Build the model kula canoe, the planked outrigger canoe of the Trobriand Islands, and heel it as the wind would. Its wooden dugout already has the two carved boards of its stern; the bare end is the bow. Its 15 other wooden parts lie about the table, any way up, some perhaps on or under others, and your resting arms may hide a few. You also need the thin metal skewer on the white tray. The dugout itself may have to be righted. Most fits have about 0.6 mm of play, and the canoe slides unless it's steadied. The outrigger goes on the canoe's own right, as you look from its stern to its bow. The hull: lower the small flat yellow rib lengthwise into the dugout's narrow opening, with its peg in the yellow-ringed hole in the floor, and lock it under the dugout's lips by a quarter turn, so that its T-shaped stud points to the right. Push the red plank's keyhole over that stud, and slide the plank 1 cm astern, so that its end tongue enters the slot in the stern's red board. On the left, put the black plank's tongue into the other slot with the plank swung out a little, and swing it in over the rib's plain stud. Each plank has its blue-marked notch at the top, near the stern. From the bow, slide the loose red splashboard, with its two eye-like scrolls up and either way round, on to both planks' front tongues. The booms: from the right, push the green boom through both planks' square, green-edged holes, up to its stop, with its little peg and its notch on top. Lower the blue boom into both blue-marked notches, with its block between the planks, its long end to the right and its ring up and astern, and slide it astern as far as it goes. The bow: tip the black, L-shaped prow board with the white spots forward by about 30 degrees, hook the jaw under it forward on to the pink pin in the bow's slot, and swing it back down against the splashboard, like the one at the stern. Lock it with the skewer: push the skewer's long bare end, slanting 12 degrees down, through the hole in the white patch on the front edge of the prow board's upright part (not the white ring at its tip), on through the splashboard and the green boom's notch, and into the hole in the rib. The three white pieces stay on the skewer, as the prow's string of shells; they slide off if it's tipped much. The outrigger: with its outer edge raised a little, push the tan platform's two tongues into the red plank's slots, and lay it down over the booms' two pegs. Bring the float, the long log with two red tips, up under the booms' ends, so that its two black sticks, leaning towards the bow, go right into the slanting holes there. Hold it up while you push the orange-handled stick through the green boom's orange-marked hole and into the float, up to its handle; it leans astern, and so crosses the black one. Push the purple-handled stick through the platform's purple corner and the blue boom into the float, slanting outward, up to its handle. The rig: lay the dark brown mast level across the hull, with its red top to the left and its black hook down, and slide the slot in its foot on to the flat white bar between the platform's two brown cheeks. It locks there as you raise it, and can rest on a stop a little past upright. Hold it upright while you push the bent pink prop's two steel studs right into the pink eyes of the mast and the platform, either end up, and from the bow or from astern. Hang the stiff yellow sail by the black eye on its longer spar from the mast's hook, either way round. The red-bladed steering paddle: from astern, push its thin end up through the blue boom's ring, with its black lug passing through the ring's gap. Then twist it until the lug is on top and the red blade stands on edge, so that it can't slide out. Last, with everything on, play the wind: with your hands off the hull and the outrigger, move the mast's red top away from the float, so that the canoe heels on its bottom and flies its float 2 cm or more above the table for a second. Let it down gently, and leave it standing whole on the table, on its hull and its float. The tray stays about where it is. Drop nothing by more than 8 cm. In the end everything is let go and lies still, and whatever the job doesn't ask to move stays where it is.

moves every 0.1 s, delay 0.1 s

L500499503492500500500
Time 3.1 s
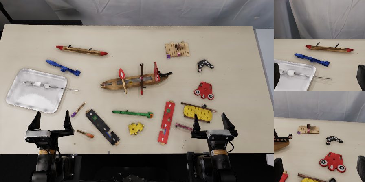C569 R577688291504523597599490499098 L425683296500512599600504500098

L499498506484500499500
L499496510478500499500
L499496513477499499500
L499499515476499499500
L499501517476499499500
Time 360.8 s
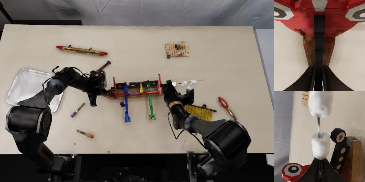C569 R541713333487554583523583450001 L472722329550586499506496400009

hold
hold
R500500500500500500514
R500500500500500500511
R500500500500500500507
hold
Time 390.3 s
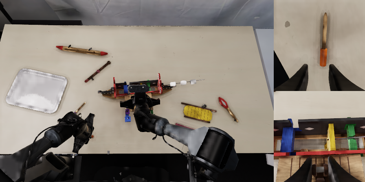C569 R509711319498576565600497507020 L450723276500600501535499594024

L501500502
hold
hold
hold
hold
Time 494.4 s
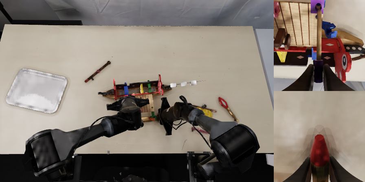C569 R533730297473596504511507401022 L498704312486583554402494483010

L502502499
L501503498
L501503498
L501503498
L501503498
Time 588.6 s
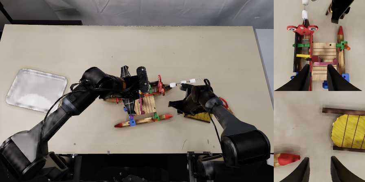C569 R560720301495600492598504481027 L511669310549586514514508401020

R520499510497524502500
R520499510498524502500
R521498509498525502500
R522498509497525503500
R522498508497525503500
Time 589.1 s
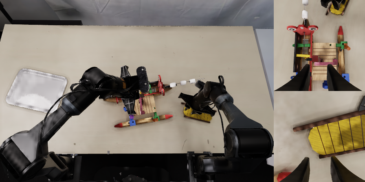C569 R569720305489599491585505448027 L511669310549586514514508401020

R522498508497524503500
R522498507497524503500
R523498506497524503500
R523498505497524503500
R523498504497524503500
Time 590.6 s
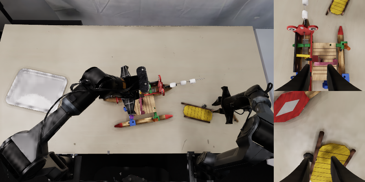C569 R598721306470595501498500400027 L511669310549586514514508401020

R508498500499508502500
R508498500500507502500
R509498500499508502500
R509498500499508502500
R509498500499508502500
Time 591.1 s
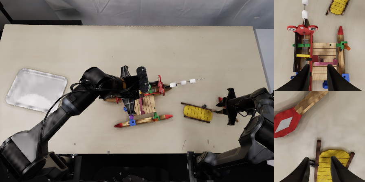C569 R601721306468595503485498401027 L511669310549586514514508401020

R508497500499508502500
R505497501500505501500
R502497501
R501498501
R501498501
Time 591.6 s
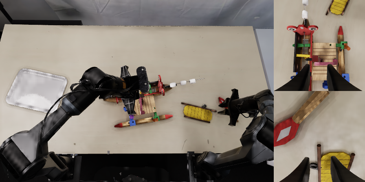C569 R604721305467594505477497403027 L511669310549586514514508401020

R501498501
R500498501
R500498502
R500498501
R500498501
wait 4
R496510502
R492520504
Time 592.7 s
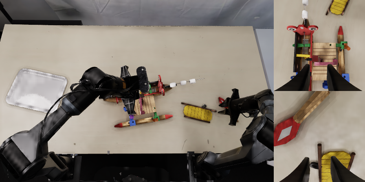C569 R604721306467594505477497403027 L511669310549586514514508401020

R492519503
R492521502
R493520501
R493519500
R495516499
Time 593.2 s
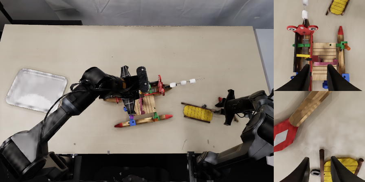C569 R601727307466594506476497403027 L511669310549586514514508401020

R497511499
R498507499
R498505499
R498505498
R498505498
R498505498
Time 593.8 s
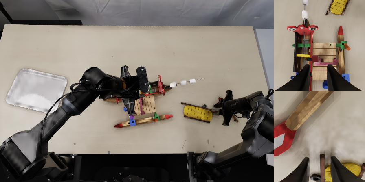C569 R601730307467594506476498403027 L511669310549586514514508401020

R498504498499499500473
R499502499500499500473
R500501500500499500487
R500501500500500500494
R500501500500500500494
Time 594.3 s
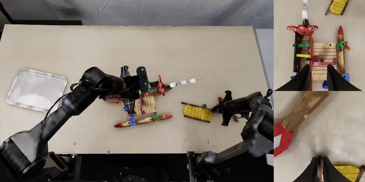C569 R600730307466594506477497403006 L511669310549586514514508401020

R500501500500500500494
R499489499
R499477499
R500478499
R500483500
R501490501
R502492502
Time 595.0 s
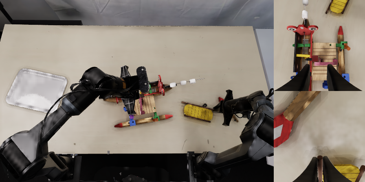C569 R599727306466594505477497403006 L511669310549586514514508401020

R502492502
R502492502
R501494501
R501496500
hold
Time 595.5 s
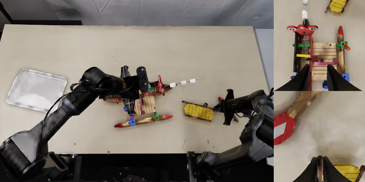C569 R600725307466594506477498403006 L511669310549586514514508401020

hold
hold
hold
R500485501 L490501503500495500523
R500470503 L479502505500491499523
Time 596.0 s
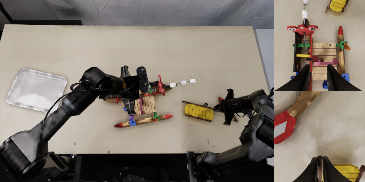C569 R600724307466594506477498403006 L511669310549586514514508401025

R500460503 L471503507501488499511
R499472501 L479503507501490499500
R497473506503500500494 L488514506501493499518
R494471512507501498494 L493525504500495499518
R493464517510501497494 L493533504500496499509
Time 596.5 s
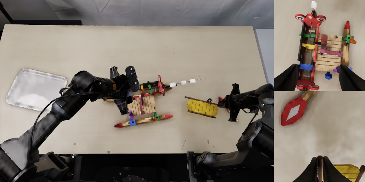C569 R600711309467594508477500403006 L503671312548586520524509403055

R491462521512501497494 L496523504500497499500
R488463524514501498494 L499510503
R487465525515501498494 L502502502
R486465525516502498494 L502501501
R486464526517502498494
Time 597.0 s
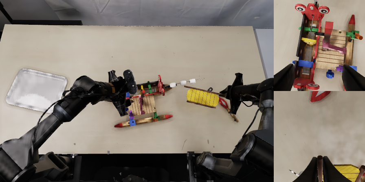C569 R596697316472593524478518404006 L501678313546586521526509404059

R486464525517502498494
R486463525518502498494
R485461523518502499494
R485461522518502499494
R484460520518501500494
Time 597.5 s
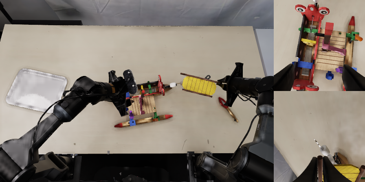C569 R589682324475587543478538410006 L502678313548585521527509404059

R484459519518501500494
R483458517518501500494
R482457516519501500494
R482457515520501500494
R484460513518501499494
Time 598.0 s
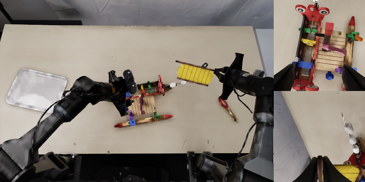C569 R581667329475575561479557421006 L502678313548585521527509404059

R483462514520500497494
R482462516522500495494
R487478519521500489494
R494496521517500484494
R499510521514499480494
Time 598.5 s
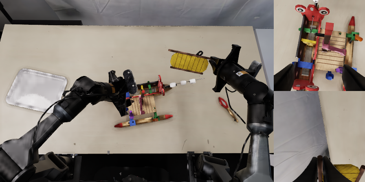C569 R572655335477559578486577438006 L502678313548585521527509404059

R500515519513499478494
R499514518513498478494
R497512517513498478494
R492511515513496478494
R487511513514495478494
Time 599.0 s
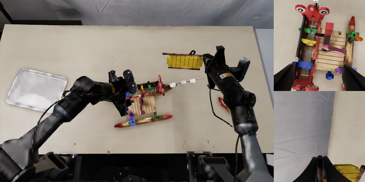C569 R569660340488550586512587451006 L502678313548585521527509404059

R477512509514493481494
R469513506514492484494
R473510505511493488494
R473510501510494491494
R470511497509494494494
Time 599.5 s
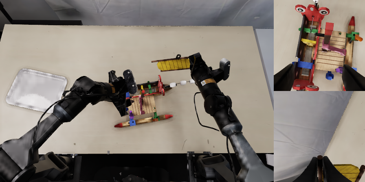C569 R558666342486538591536588469006 L502678313548585521527509404059

R466514494510493494494
R478510497507496496494
R479509494507496496494
R475509490509494495494
R468512486510493495494
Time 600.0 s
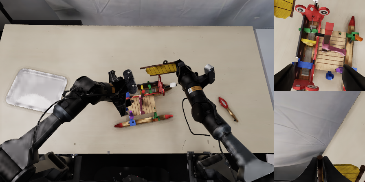C569 R545670338478530593543588481006 L502678313548585521527509404059

R479508491507495496494
R480506488508495496494
R479507484509494497494
R475508480510493496494
R481506485508495497494
